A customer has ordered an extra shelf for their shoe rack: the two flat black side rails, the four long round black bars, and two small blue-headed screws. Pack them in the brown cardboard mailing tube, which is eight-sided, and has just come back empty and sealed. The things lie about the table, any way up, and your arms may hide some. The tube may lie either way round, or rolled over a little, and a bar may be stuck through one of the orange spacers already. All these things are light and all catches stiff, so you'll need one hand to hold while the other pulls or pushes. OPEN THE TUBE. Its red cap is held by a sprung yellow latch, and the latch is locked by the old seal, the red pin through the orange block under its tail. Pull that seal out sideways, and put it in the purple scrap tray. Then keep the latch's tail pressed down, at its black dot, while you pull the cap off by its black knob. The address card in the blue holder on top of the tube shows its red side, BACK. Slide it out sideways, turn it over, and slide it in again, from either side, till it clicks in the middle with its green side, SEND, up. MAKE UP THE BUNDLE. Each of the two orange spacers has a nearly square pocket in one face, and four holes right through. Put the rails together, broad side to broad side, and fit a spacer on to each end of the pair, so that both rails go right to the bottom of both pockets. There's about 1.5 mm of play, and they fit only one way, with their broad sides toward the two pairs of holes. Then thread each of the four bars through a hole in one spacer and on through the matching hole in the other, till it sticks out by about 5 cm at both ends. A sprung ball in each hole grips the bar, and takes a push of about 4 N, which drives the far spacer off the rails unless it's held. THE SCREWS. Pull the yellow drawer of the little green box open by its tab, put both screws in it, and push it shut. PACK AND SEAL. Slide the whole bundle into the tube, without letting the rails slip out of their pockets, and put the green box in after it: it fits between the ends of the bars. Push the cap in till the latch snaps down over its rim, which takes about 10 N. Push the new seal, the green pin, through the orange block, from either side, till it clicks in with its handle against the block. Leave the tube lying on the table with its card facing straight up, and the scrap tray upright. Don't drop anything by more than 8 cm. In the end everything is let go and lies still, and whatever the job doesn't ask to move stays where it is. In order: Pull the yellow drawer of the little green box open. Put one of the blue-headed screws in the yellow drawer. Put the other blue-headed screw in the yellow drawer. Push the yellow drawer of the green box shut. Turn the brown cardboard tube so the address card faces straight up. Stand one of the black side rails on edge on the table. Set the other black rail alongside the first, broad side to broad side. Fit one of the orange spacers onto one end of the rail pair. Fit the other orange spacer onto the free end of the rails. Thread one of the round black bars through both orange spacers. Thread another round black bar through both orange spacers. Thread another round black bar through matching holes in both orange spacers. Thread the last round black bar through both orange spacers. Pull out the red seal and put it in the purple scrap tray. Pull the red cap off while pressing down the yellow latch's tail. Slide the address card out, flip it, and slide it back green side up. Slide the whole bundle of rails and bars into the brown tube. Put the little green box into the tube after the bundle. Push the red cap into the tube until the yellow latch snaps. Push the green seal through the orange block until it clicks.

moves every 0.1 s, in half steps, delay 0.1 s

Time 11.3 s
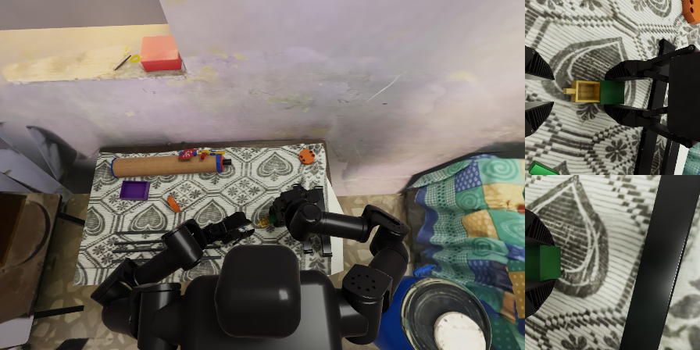C569 R510780310474596490536500407034e595718281 L485775298556579526542500409023e391730233

L449502431492474511500
L464502439493476507500
L469502447493480507500
L479502463495488505500e507498463
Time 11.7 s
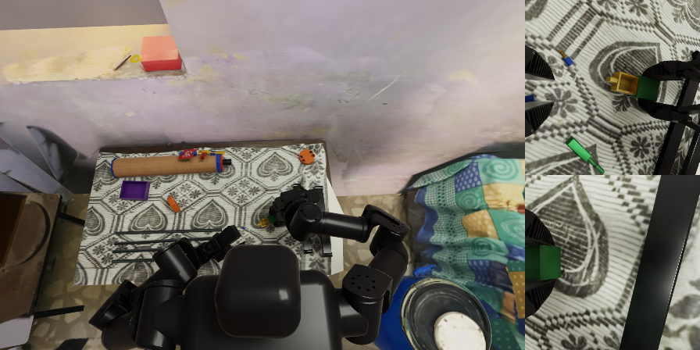C569 R510780310474596490536500407034e595718281 L476775286545584530556500417023e393731220

L485500476497492504500e499494478
L489502490
L495502495
hold
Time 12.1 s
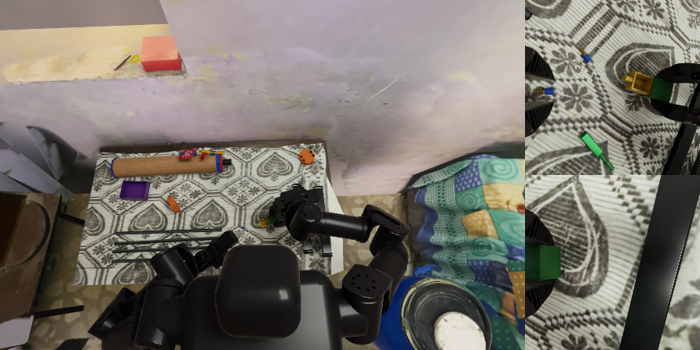C569 R510780310474596490536500407034e595718281 L474775283543585531559500419023e394730215

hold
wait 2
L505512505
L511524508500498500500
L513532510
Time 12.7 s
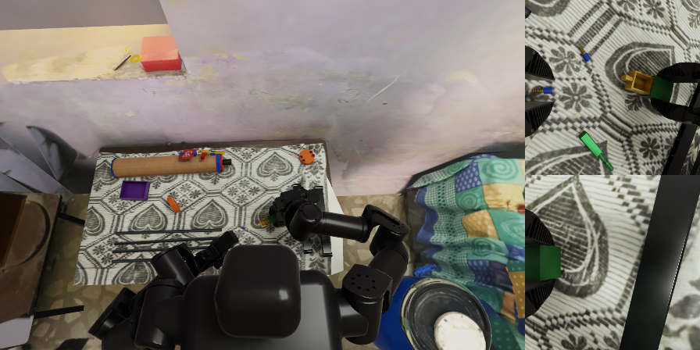C569 R510780310474596490536500407034e595718281 L475778284542585532560500420023e394731215

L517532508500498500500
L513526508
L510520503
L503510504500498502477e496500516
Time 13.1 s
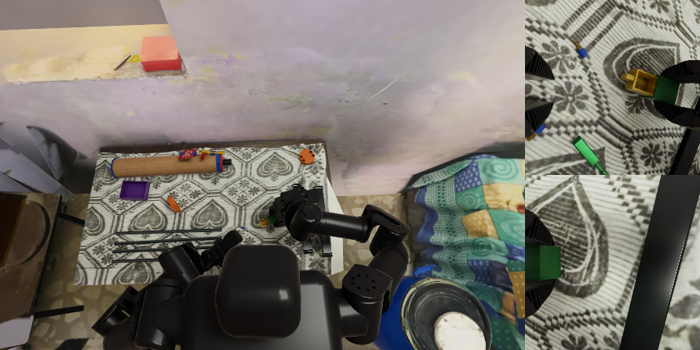C569 R510780310474596490536500407034e595718281 L478783285542585532560500420023e395731217

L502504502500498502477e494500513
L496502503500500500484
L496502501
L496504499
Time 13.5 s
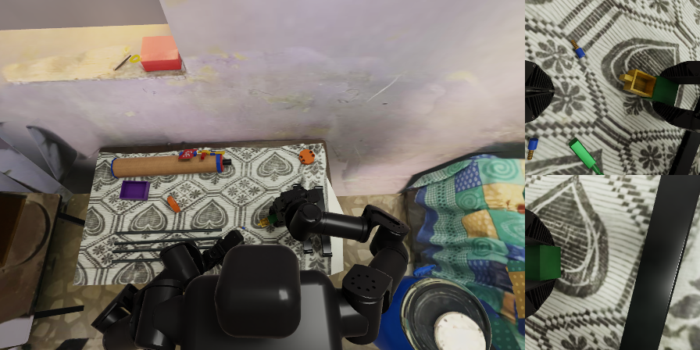C569 R510780310474596490536500407034e595718281 L478783286542585533561500421000e394731218

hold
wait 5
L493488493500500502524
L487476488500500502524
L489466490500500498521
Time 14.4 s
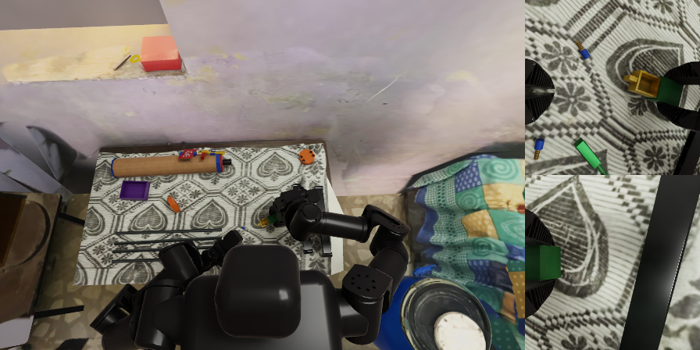C569 R510780310474596490536500407034e595718281 L476782285541585532561500421009e394731218

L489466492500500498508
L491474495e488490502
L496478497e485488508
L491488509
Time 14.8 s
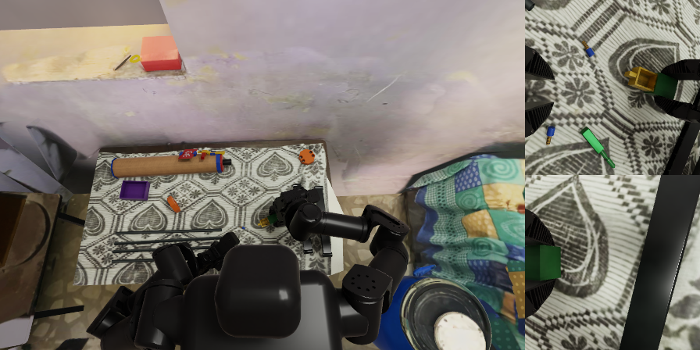C569 R510780310474596490536500407034e595718281 L475776282542585530561498420024e393730217

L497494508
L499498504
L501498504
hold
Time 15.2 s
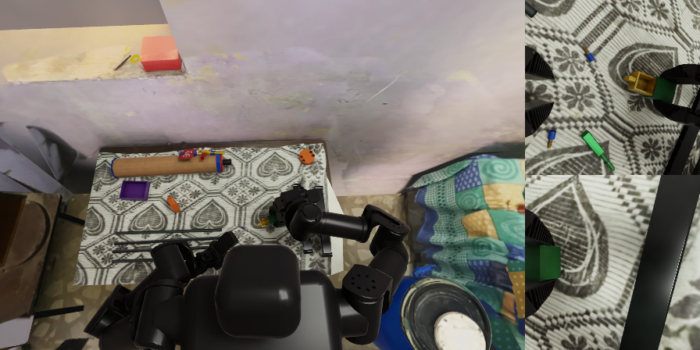C569 R510780310474596490536500407034e595718281 L474776282542585531561499421024e391729218

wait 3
L504498499502510500500
L506498497502520500500
L504500497500530500500
L504500497500538500500e430422583
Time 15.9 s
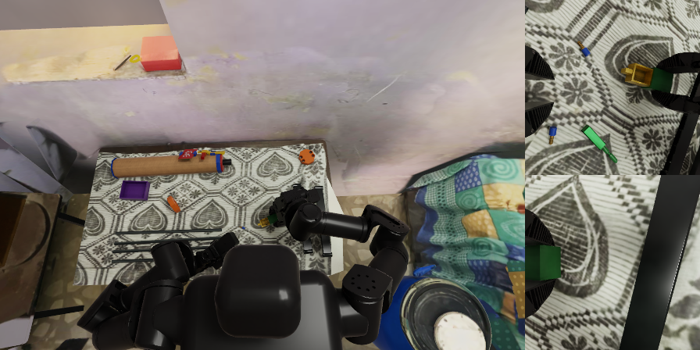C569 R510780310474596490536500407034e595718281 L476775282547585526550499413024e385722225

L502502498502540502500e440422583
L503504496502540502500
L506500497502538502500
L505500495500538502500
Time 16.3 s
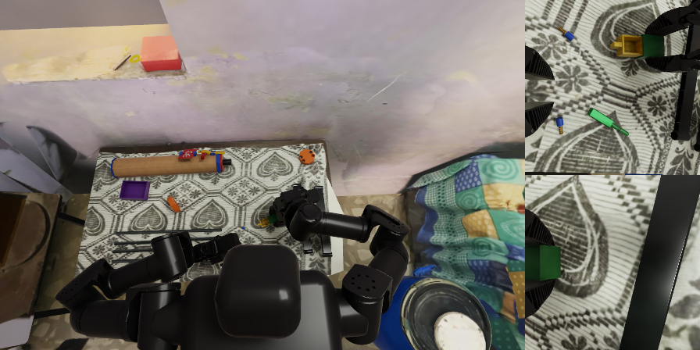C569 R510780310474596490536500407034e595718281 L477776281551585514527500404024e376711237

L507500495500538500500
L505502495502538500500
L507502495502538500500
L507502495500538502500
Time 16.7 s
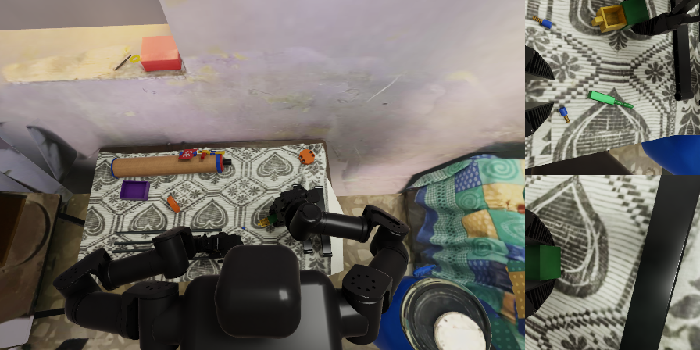C569 R510780310474596490536500407034e595718281 L479775279553585497495500400024e375707244

L506502497500538502500
L508500497500538500500
L506502497500538500500
L508500497500538500500
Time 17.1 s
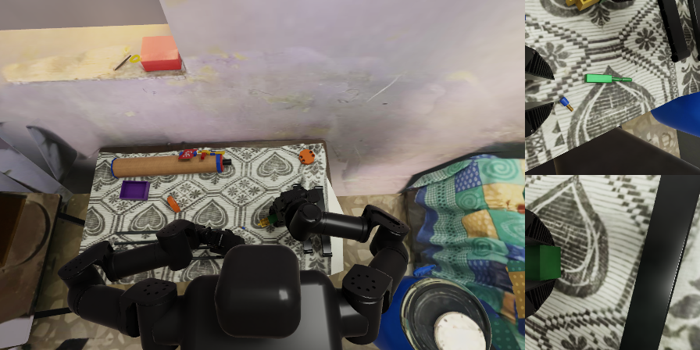C569 R510780310474596490536500407034e595718281 L480776278550585482467499406024e377707250

L508500497502538500500
L508500499502538498500
L508502497500540500500
L506502499500538500500
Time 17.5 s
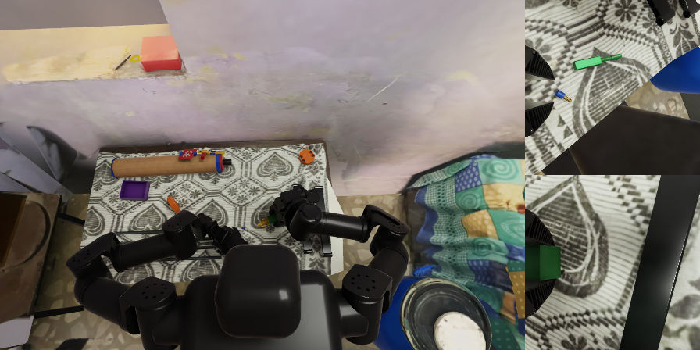C569 R510780310474596490536500407034e595718281 L481776277544585471445500417024e379708256

L508500497500538500500
L506502499502538500500
L508500497502538500500
L506502497500538500500
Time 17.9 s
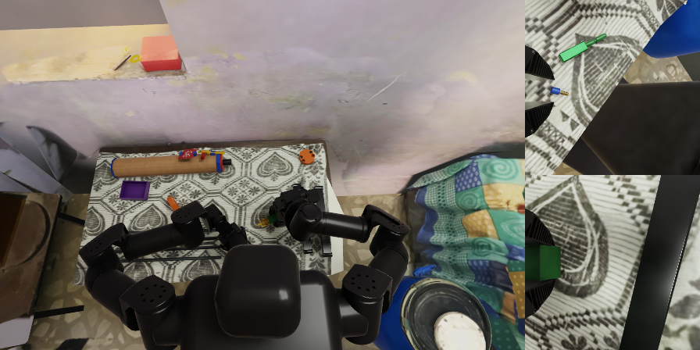C569 R510780310474596490536500407034e595718281 L483776275532585458421500438024e385711264

L508500499500532500500
L506502501500526500500
L504500501500520500500
L502500500500514500500
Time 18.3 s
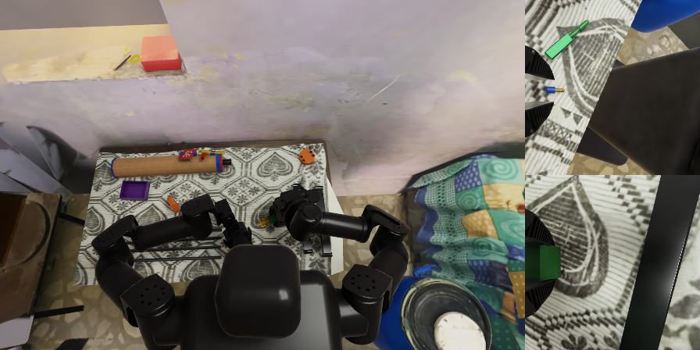C569 R510780310474596490536500407034e595718281 L484776275525585453411500454024e390713269

L502500500502506500500
hold
hold
hold
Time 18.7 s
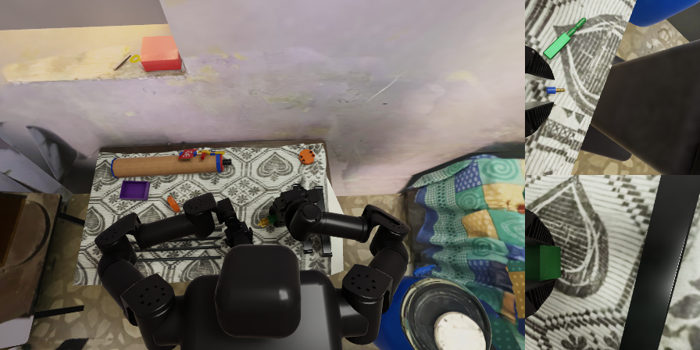C569 R510780310474596490536500407034e595718281 L484776275522585452410500457024e391713271

hold
L503512492
L508524487
L509530479498498500500
L509530479
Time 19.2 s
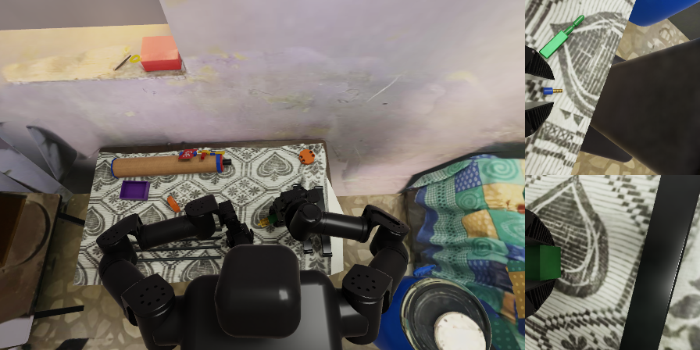C569 R510780310474596490536500407034e595718281 L485779273523585453410500457024e392715270

L506524483498496500500
L506518487
L503510492500500500477
L501504496500500500477
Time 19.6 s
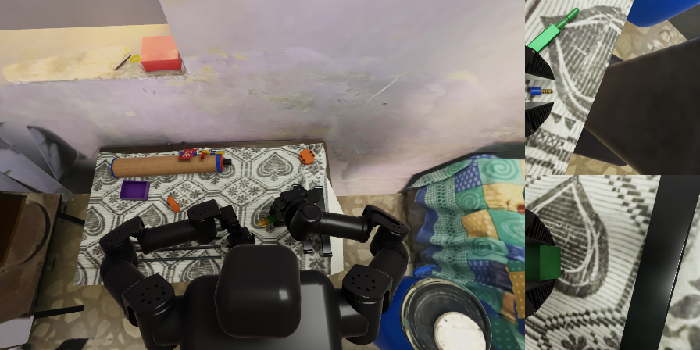C569 R510780310474596490536500407034e595718281 L486783271523585453410500456020e392716269

L500502500500500500484
L500504500500498500493
L500504500500498500493
L500502500500500500493
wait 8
L500480502498498502493
L500458502
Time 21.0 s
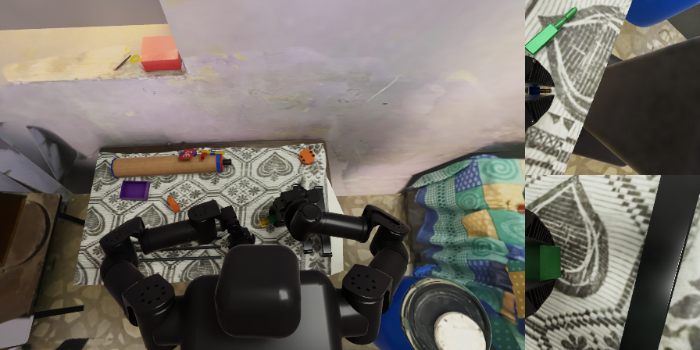C569 R510780310474596490536500407034e595718281 L487783270523585453410500456008e392716269

L506450513500486498493
L509454523502474498493
L512462528502468498493
L516468528500466498493
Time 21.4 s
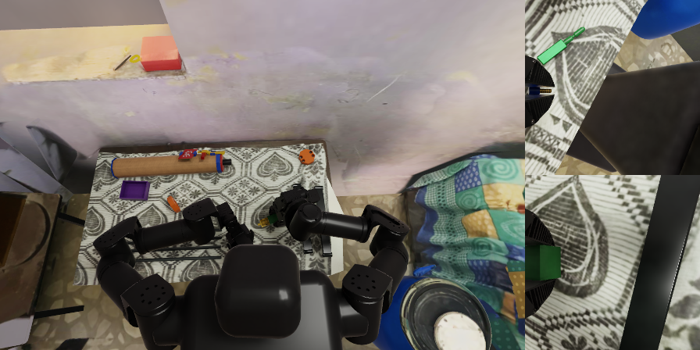C569 R510780310474596490536500407034e595718281 L488774274529585456417500444008e390714268

L514480530500462498493
L514488530500462498493
L515494526498464498493
L515496526498464498493
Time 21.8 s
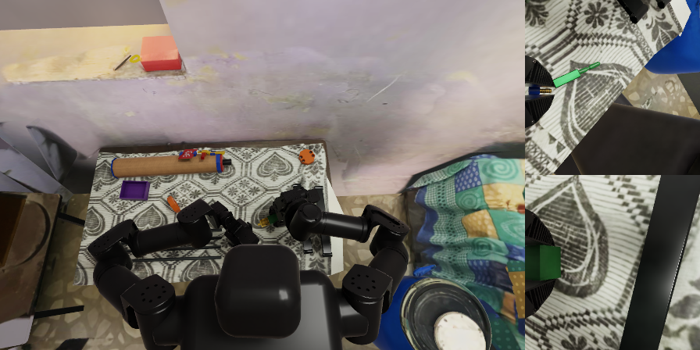C569 R510780310474596490536500407034e595718281 L491771281542585467438500422008e388714265

L514496528500464498493
L514496528500464498493
L515496526498464498493
L517494526498464498493e518532484
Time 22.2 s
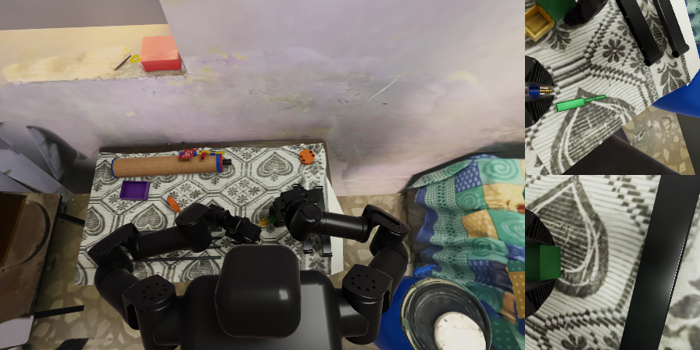C569 R510780310474596490536500407034e595718281 L494772288549585480461500408008e389717263

L519494527500464498493e522536483
L521494527500464498493
L519496527498464498493
L519494527499464496493
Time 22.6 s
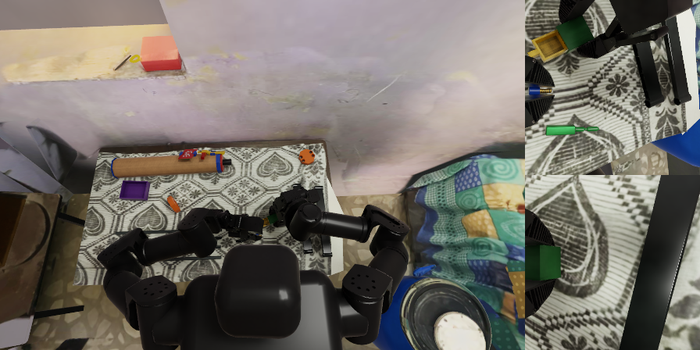C569 R510780310474596490536500407034e595718281 L496771294553585492484501401008e393723261

L517496526501464496493
L517496526500464498493
L517496526498464498493
L519496527499466496493
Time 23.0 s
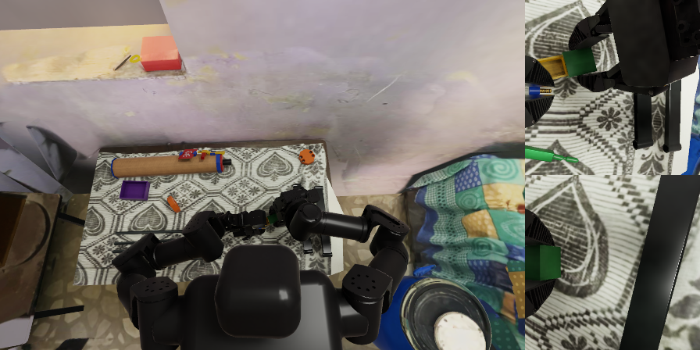C569 R510780310474596490536500407034e595718281 L499771301553584508515500401008e403732257

L515496522500470498493
L512500518501478494493
L508500503496486501493
L504500501496488503493e585546453
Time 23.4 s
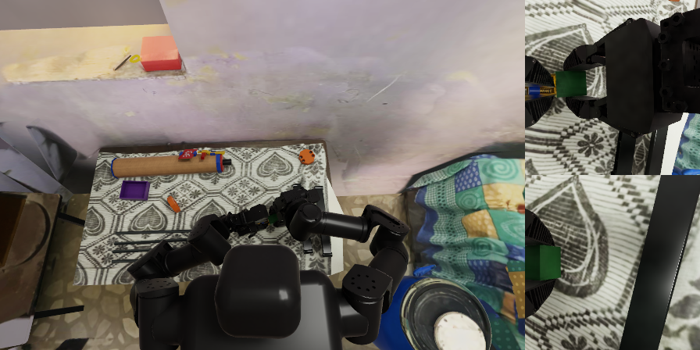C569 R510780310474596490536500407034e595718281 L500771306554582519531502405008e413740252

L509502495496490503493e580540458
L511504491496492503493e559528470
L510504489e532514484
L505504493
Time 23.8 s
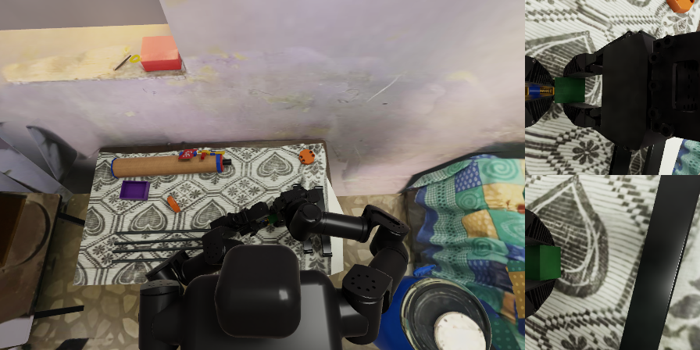C569 R510780310474596490536500407034e595718281 L502771306551584520535500406008e421744246

hold
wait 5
L500508498500500498493
L500516498501500496493
L500518498501500494493
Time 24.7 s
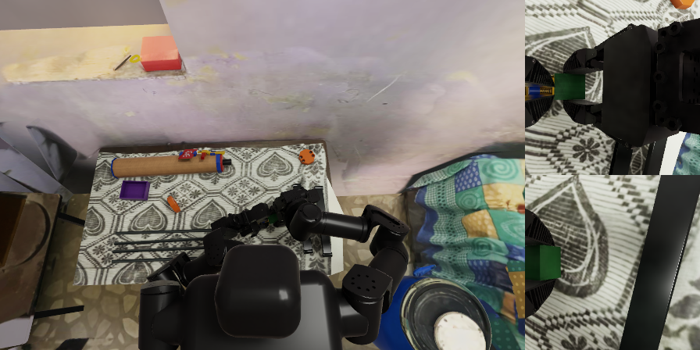C569 R510780310474596490536500407034e595718281 L502773306552583519535500406008e423746243

L498518500e520512438
L498512500e520508458
L499508496
L498502500500498500514
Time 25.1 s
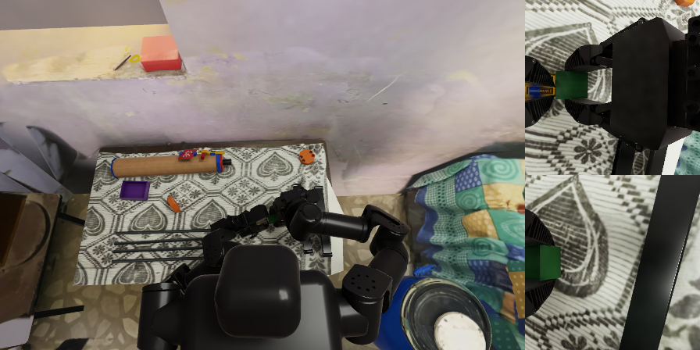C569 R510780310474596490536500407034e595718281 L502775306554582520535500406008e426747235

L500500500502498500510
L500500500500500500508
hold
hold
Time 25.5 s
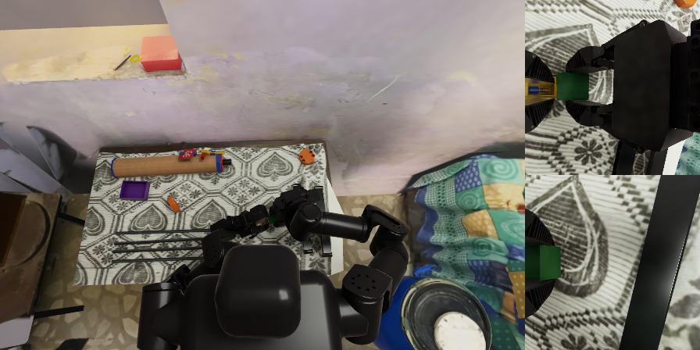C569 R510780310474596490536500407034e595718281 L501775305554582520535500406017e426747235

hold
hold
L484478502502500500511
L466454499500500500511
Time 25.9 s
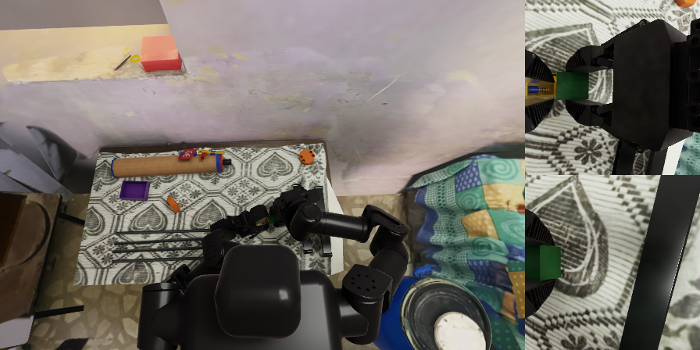C569 R510780310474596490536500407034e595718281 L500774305554582519535499406019e425747236

L475464503502500500509
L493486505e498500500
hold
hold
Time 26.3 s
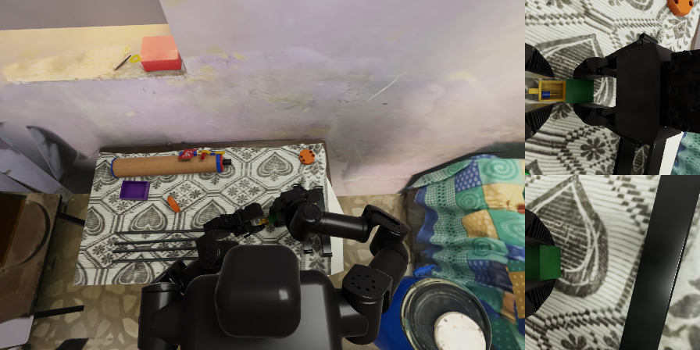C569 R510780310474596490536500407034e595718281 L497769305554582520535500406028e422746238

hold
hold
L492504499500508500500
L482506498500518500500
L466510499501528504500
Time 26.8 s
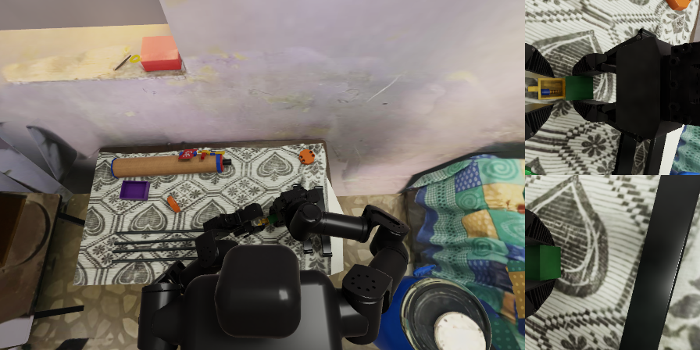C569 R510780310474596490536500407034e595718281 L496770305555582516528500404028e419745237

L460510501501532504500
L456512500499534504500
L456512500499534504500
L455514502501534504500e439468522
